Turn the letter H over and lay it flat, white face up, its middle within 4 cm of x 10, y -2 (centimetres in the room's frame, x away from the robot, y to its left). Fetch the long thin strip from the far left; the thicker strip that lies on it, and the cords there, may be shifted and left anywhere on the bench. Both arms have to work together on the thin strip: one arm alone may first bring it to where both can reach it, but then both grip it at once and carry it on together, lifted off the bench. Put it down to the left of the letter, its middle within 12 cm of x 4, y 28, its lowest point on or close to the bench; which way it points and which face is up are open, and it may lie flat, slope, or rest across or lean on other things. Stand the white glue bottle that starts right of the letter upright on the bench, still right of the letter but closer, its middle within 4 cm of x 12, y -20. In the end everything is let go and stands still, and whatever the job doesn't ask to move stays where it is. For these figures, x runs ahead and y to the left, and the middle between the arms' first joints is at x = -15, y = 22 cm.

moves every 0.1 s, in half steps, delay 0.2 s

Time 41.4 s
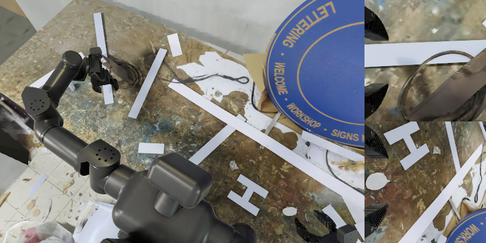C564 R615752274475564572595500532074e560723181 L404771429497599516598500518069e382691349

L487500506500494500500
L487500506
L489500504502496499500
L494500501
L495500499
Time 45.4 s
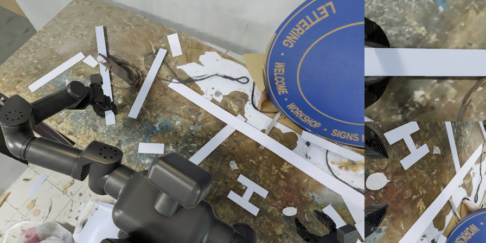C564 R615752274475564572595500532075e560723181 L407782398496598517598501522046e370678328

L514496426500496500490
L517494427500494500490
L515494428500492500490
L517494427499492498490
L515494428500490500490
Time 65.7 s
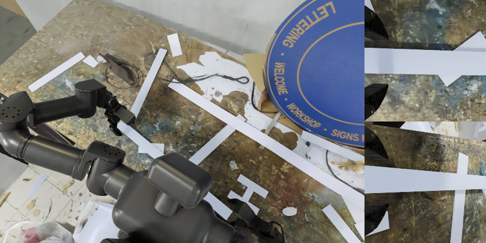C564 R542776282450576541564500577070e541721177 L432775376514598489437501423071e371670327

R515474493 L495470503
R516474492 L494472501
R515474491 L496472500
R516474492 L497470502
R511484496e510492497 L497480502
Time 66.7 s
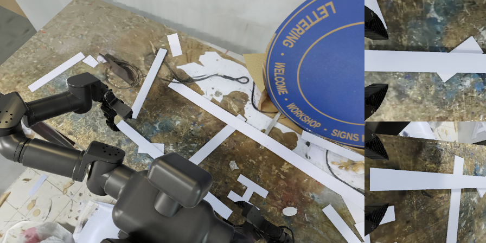C564 R547768279450576542564500577070e538719176 L431765377514598489437501423071e371666324

hold
hold
hold
hold
hold
hold
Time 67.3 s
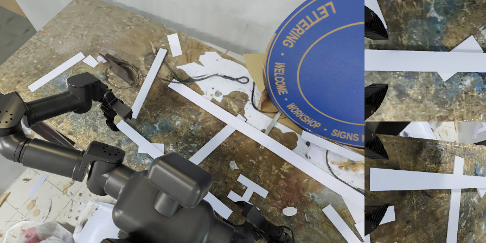C564 R547768279450576541564500577070e539719176 L431764377514598489436501423071e371666324

hold
hold
hold
hold
hold
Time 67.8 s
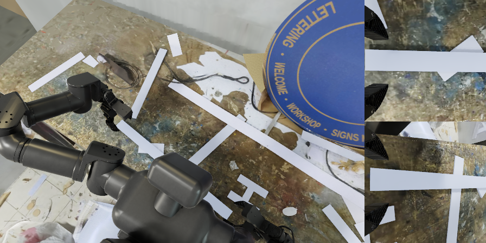C564 R547768279450576541564500577070e539719176 L431764377514598489436501423071e371666323

hold
hold
hold
hold
hold
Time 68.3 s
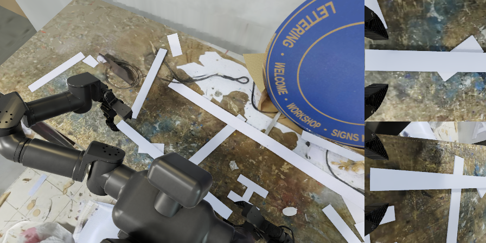C564 R547768279450576541564500577070e539719176 L431764377514598489436501423071e371666323

done
